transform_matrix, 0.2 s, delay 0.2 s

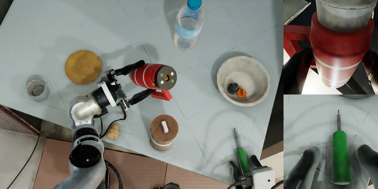R 234 -263 13, 86 32 -40, 34 -94 -2, 43. L 386 6 116, 58 -81 8, 63 51 58, 59. Camera 87 -28 937, 30 4 -95, 15 -99 0
right matrix: 0.385 0.338 0.859 0.234 0.122 -0.941 0.316 -0.263 0.915 -0.017 -0.403 0.013; gripper: 0.043
left matrix: 0.514 0.631 0.580 0.386 0.289 0.509 -0.811 0.006 -0.807 0.585 0.080 0.116; gripper: 0.059

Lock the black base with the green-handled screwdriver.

right matrix: 0.382 0.337 0.861 0.235 0.121 -0.941 0.315 -0.264 0.916 -0.016 -0.400 0.013; gripper: 0.039
left matrix: 0.514 0.632 0.580 0.386 0.289 0.510 -0.810 0.006 -0.808 0.584 0.080 0.116; gripper: 0.046
